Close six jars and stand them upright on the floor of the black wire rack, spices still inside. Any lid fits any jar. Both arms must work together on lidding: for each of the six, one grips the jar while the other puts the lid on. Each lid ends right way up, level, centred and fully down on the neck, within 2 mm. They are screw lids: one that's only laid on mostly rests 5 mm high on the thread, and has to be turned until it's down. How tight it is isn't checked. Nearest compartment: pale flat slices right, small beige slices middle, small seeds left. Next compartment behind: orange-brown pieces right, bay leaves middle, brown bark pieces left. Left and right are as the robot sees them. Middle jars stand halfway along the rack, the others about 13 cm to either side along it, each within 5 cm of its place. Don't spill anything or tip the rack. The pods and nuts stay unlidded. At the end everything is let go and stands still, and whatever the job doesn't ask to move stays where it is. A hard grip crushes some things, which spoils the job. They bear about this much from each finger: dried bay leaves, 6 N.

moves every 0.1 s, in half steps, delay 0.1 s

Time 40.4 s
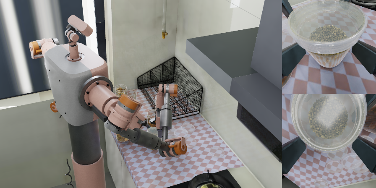C535 R521819609502600500508500600075e524784538 L510826612576557468461500408077e379803666

R497502490500536500500
R496500492500534500500
R496500495502520501500
R495502497502518501504
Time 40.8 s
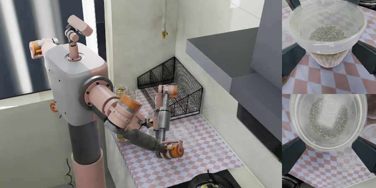C535 R521819607502600500532499595074e520786537 L510826612576557468461500408077e379803666

R496502495500524500500
R496502495500522500500
R495500497500520500500
R495500497499522502500
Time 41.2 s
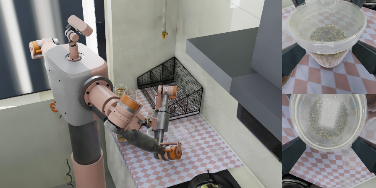C535 R521819606502600500546499589074e518788537 L510827612576557468461500408077e379803666

R495500497499520502500
R497500498502516501500
R496502499502516501500
R494502498500518500500
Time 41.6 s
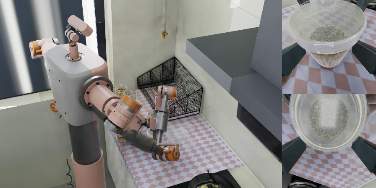C535 R520819605502600499558499581074e516789538 L510826612576557468461500408077e379803666

R495500497500520500500
R497500498500518500500
R496502499500518500500
R494502498500520500500
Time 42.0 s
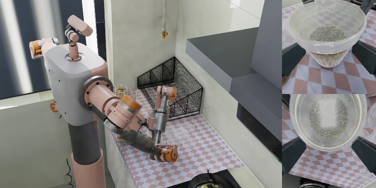C535 R520819605502600499569499572074e513790538 L510827612576557468461500408077e379803666

R494502498502520501500
R496500499502518501500
R500500500500500500500
R500500500500500500500
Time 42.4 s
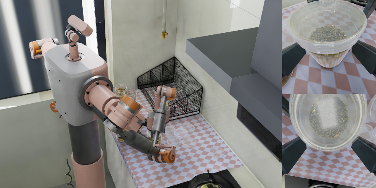C535 R519819604502600499577499564074e511791538 L510827612576557468461500408077e379803666

hold
hold
hold
hold
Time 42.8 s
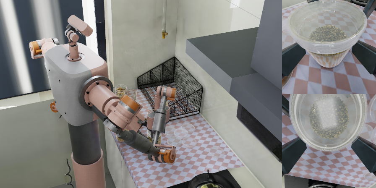C535 R519819604502600499577499564073e511791538 L510826612576557468461500408077e379803666

R499500502500500500514
R499500502500500500505
hold
hold
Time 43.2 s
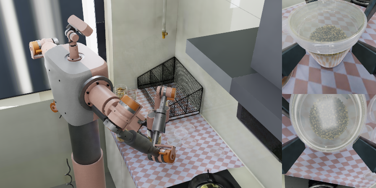C535 R519819604502600499577499564077e511791538 L510826612576557468461500408077e379803666

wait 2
R507500493
R512498486
R514482488
R511468491 Le494500484
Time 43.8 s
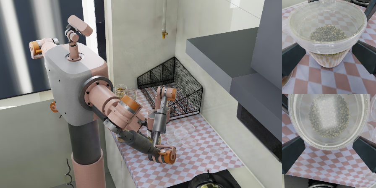C535 R520819603501600499577500564077e512791538 L510826612576557468461500408077e378803666

R520462502 Le492500480
R530462509
R563484529503498500500 L500482500
R589504548503494500500 L502464504
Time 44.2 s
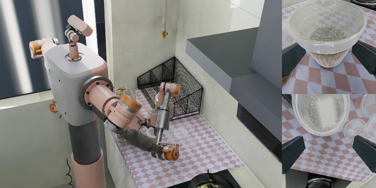C535 R525813604501600499576499565077e517787540 L509826612575558469462500408077e379803664

R598522549500496500500 L510426517501498498500
R595534549497496500500 L520394531501496498500
R592544550499496502500 L528376540500494497500
R589546550 L529370545500494497500
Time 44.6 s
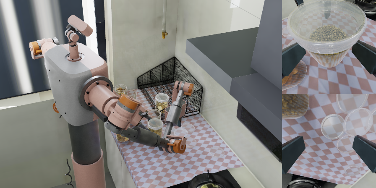C535 R545818615501600500573499568077e525780545 L511811617576559471464500407077e385801664

R581542542500498500500 L530372548500494497500
R571538538 L530376551500492497500
R548526526500498500500 L522400569500490497500e570472549
R529514515 L516424585500488497500e554474577
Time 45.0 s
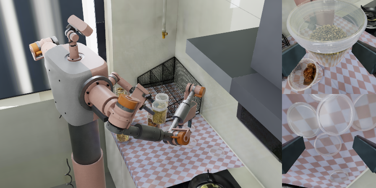C535 R561827623501600500572499570077e529774550 L517786627577558475469499405076e399797666

R514506508 L507460612504484498500
R503502502 L502482626501482498500
L498494635500480500500e484494582
L497498637500478500500e482490592
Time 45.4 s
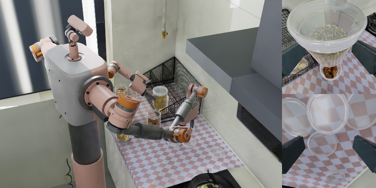C535 R564828624501600500572499570077e530772552 L518779650580558484482499402076e403794680

L496498639503480500500
L494500637503480500500
L491506635501480498500
L489512634501480498500e460494560
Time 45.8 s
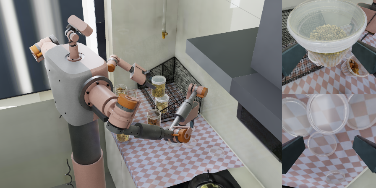C535 R564828624501600500572499570077e530772552 L517779678582558497497499400076e399792696

Re490504508 L481526631502480501500e452496554
Re490504508 L475536629502482501500
L473544625502482501500
L469548625502480501500
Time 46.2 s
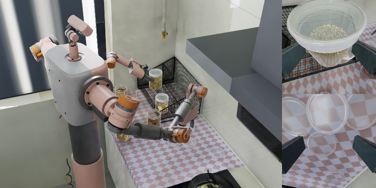C535 R564828625501600500571499570077e529773552 L514784705581557509512499401076e389792706

L468552622502480501500
L468550622502482501500
L471546611502484501500
L474542599500484500500e470504498
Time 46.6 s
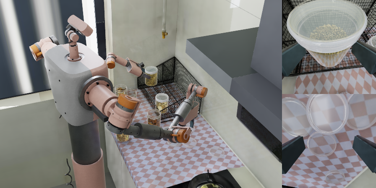C535 R564828625501600500571499570077e529773552 L508794730579558521526499403076e379792710

L480530567500490500500e483506493
L487518540502494501500
L493508517
L497506505
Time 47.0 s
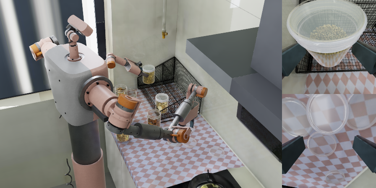C535 R564828625501600500571499570077e529773552 L505799743577558526532499405076e375792711

L497504500
L497502500
hold
hold
hold
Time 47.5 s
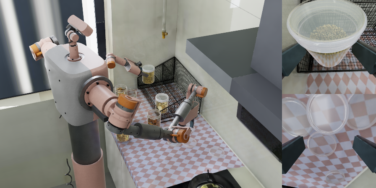C535 R564828625501600500571499570077e529773552 L505799743577558526533500405076e375792710

hold
hold
hold
R500516500 L502510501
R498530499 L502520501
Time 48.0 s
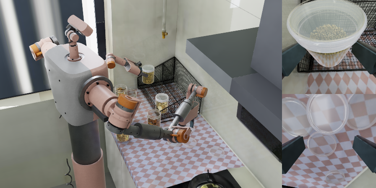C535 R564828625501600500571499570077e529773552 L505799743577558527532500405076e374793710

R498548499 L502544501
R497560500 L502562501
R492546504 L498570499
R487528508 L498572499
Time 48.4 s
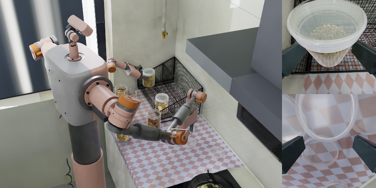C535 R563838625501600501571499570077e527775552 L505808744578557527532500405076e372794707

R488512511 L498554499
R490506510 L498536499
R494502505 L500522500
R497500505 L500516500
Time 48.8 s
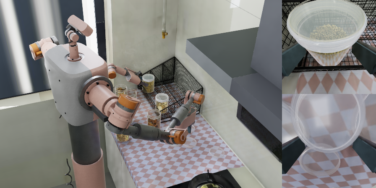C535 R561840627501600501571499570077e525775553 L505818743577558526532500405076e370796704

R498500503499500502494 L500506500
R500500500499500502494
R500500500500500500489
R500500500500500500494
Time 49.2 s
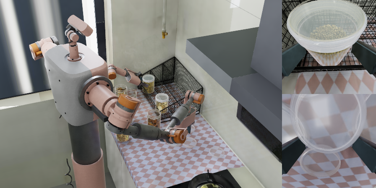C535 R561841627500600500571500570076e525775554 L505819743578557527532500405076e370796704

R500500500500500500494
R500500500500500500494
R500500500500500500504
hold
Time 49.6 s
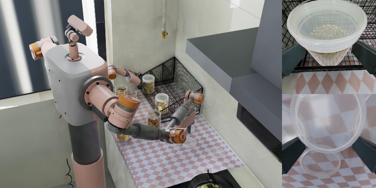C535 R561841627500600500571500570076e525775554 L505819743577557527532500405076e370796704

hold
R500482500 L500500500500500500514
R500466500
R484438499502478501500 L488494496
R465418495500458500500 L476486493
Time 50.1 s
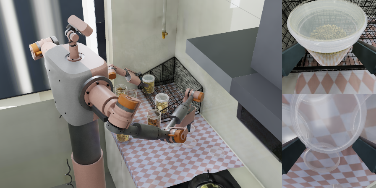C535 R559836627500600500568501573076e526774554 L505819743578557527532500405078e369796704

R451404493501442498500 L470472487
R441400493501428498500 L467462484
R446410494502434497500 L482448463500508500500
R452420496502442497500 L496438443500514500500
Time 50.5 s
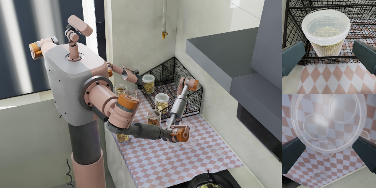C535 R548816626499600500529500596076e529773553 L499812740578557526532500405078e366796704

R468444497500460497500 L506458411500522500500
R481466499498478499500 L509482386500528500500
R491484499500490500500 L509496369498530499500
R498496499e489506505 L509502365498532499500
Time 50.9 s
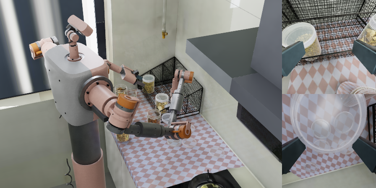C535 R542806625500600500504500600076e531770554 L500805721581557513515500401078e365796705

Re487508505 L510504363500532500500
L511504366500532500500
L511504366498532499500
L511504366500532500500
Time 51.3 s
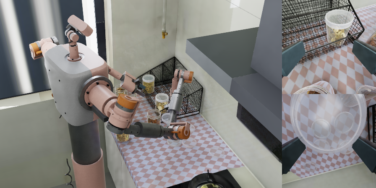C535 R542806625501600500503500600076e530771554 L502806693582557493492500400078e367797703

L510502363500532500500
L509502365498532499500
L509504379500528500500
L507504393500524500500e536506474
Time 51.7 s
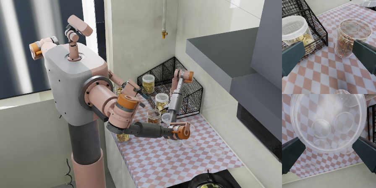C535 R542806625501600500503500600076e530771554 L504807665578557475469500405078e372797701

L506500426500518500500
Re489504505 L502500455499510502500
Re489504505 L501500481
L502500494e500504490
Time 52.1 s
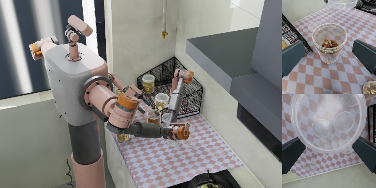C535 R543806625501600500502500600076e529771555 L505807651575557466459500409078e377798698

Le497504490
hold
hold
hold
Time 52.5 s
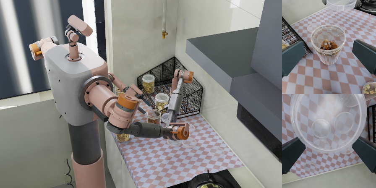C535 R542806625501600500503500600076e529771555 L506807650575557466458500409078e378798696

R487502515500490500500 L503512500
R475502529500478500500 L504524498
R449502559500454500500 L507542497
R426504585500436500500 L510554497
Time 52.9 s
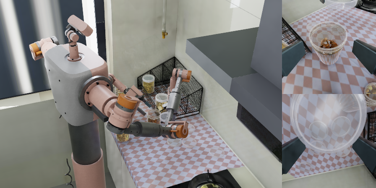C535 R538806629500600501489499599076e527770558 L506810650575557466458500409078e377799696

R422506587500436500500 L511556495e488510472
R427506580500440500500 L511552495e490510469
R447506558500460497500 L515534493
R465508536500478497500 L516518494
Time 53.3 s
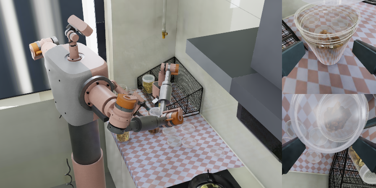C535 R523807647500600501447499584076e522764570 L508821649574557466458500409078e375800692

R484506516500488500500 L515506493
R495500504 L511502495
R500500500 L507502497
hold
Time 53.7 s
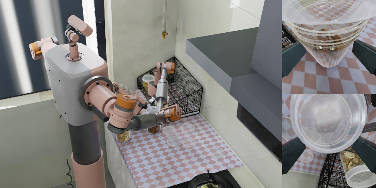C535 R520808650500600501440499580076e520763573 L511823648574558466458500409078e377800690

L500500500501500498494
L500498500501500498494
L500500500500500500489
L500500500500500500494
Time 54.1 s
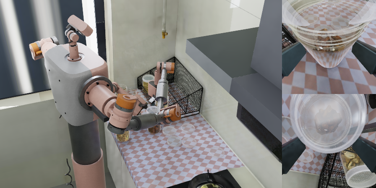C535 R520808650500600501440499580076e520763573 L511823648574557466458500409076e377800690

L500500500500500500494
L500500500500500500494
L500498500500500500504
hold
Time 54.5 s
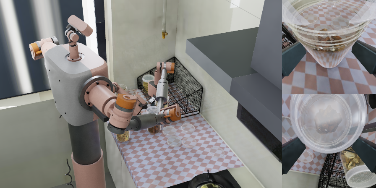C535 R520808650500600501440499580076e520763573 L511823648574557466458500409076e377800690

hold
R504504498
R509508494
R506510495
R502510497
R500506500
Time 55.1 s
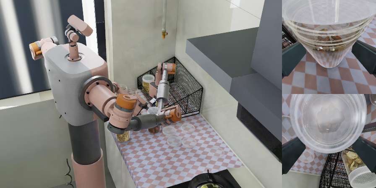C535 R521809649500600501440499580076e521763572 L511823648574557466458500409076e377800690

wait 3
R500504500
R497508500
R497510500
R497510500
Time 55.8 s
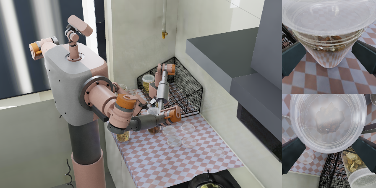C535 R521810649500600501440499580076e520764572 L511823648574557466458500409076e377800690

R500510500
R500510500
R500510500
R500506500
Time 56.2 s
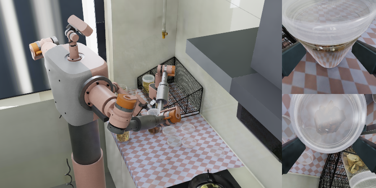C535 R521812650500600502440499580076e520765571 L511823648574557466458500409076e377800690

R500506500
R501506498
R500504500
R498504499
